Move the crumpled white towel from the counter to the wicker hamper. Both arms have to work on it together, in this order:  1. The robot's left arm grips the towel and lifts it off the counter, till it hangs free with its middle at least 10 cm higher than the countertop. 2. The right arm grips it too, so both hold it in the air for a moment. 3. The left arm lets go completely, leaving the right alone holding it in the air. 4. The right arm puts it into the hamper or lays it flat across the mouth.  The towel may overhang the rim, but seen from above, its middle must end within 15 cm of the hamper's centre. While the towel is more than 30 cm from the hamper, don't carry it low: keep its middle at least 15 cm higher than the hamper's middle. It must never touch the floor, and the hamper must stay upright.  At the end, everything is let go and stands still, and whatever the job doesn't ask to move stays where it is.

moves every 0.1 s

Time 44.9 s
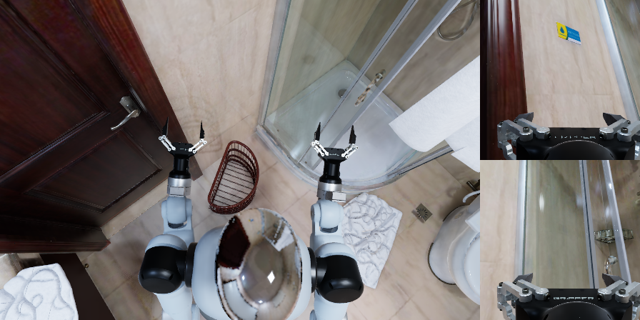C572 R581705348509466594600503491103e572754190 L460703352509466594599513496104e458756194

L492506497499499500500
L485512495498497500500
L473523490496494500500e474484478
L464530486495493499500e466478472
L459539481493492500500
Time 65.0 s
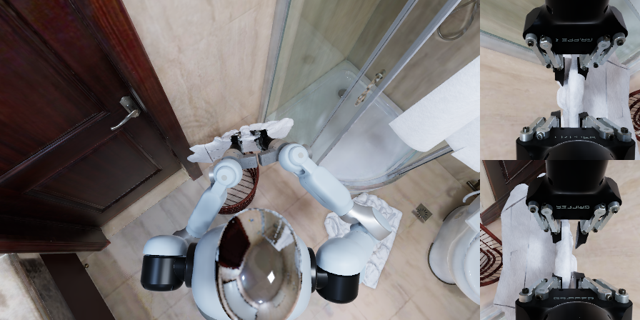C572 R515774366457568559480429568017e613746264 L504774365514566574519571432033e451770244

L502501499500500500540
L504501498500501500540
L504501498499501500530
L502500499499501500517
L501499500500500500505
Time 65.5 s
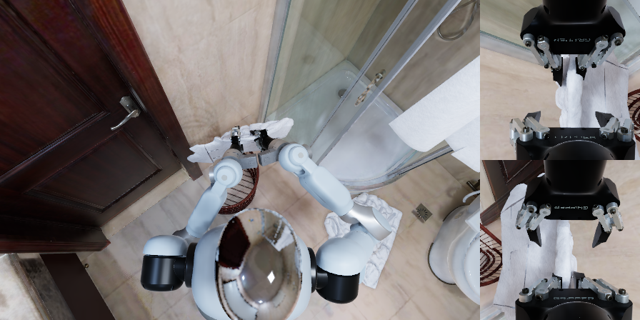C572 R515774366457568559480429568017e613746264 L505775364514567573519571432084e450770244

hold
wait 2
L495497496501503500500
L491494491501505501500
L477489484502508502500
L472484477503512502500e465494474
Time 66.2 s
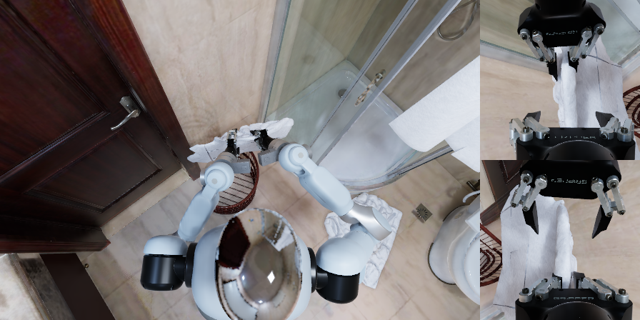C572 R515774366457568559480429568017e613746264 L500772359521566572510572431084e442768239

R502501497500498501500e499504493 L457478476506511501500e455488462
R503502495500496501500e502503490 L452475476507510499500
R505505491499493501500 L444475482508508499500
R508506489499490501500 L442476487508507498500
R513509488499488501500 L440477487507503499500
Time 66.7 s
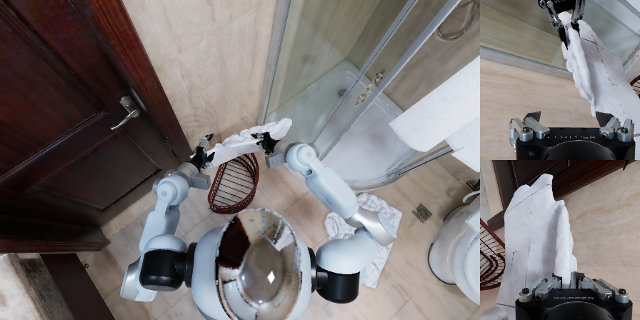C572 R517775362447567552473429565017e617744259 L476760350536556575502580440084e421759218

R514511485499486502500 L440477485506500499500
R517513482498484502500 L451479485506500498500
R519515479498482502500 L457482487505499499500
R519514482498483502500 L468487490503499499500
R518514484498485502500 L476489493503499500500
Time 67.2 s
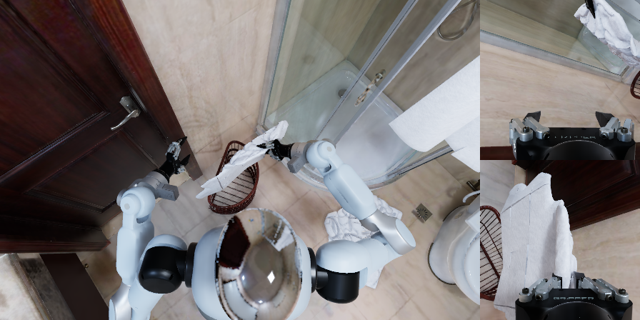C572 R523781352432566532458429557017e626737254 L456751344538548579505584447084e418750201

R514510489499488502500 L487495496
R512508491499491501500 L495500499
R508506492499493501500
R506505494499494501500
R504503497
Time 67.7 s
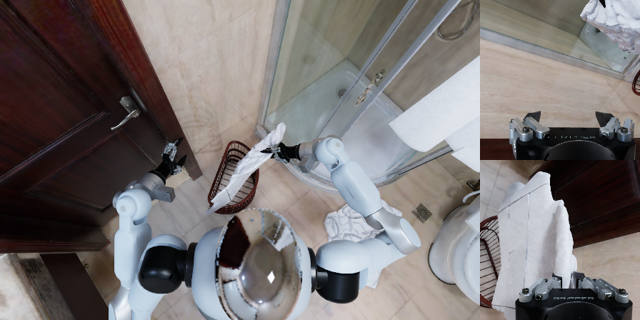C572 R527784347425564519451428550017e628734254 L453750343537547580505585448084e419749199

R503502500
hold
hold
hold
hold
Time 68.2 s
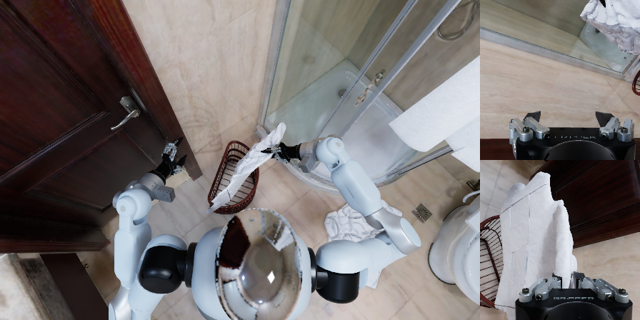C572 R528785347425564519451428550017e628734255 L453750343537547580505585448084e419749199

hold
hold
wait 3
R500505500
R500510500
R498518500
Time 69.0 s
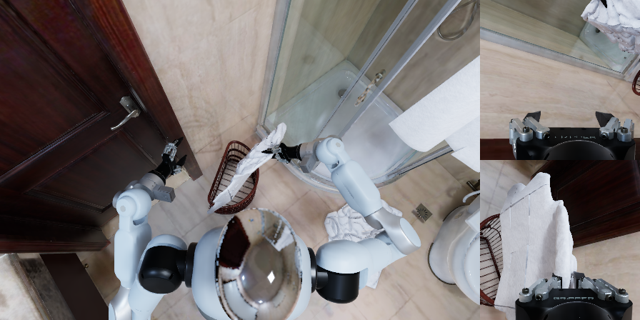C572 R528787347425564519451428549017e628735254 L453750343537547580505585448084e419749199

R497523499
R496530500
R496535501499501499500e493507503
R494542502e491508506
R494546504
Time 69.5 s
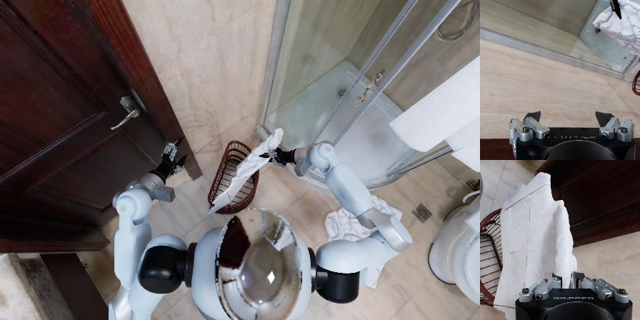C572 R526804348426565519450429549017e623739256 L453750343537547580505585448084e419749199

R492548507
R491549508
R490548509498502500500
R490548511498502499500e481509520
R492552511498502498500e481506523
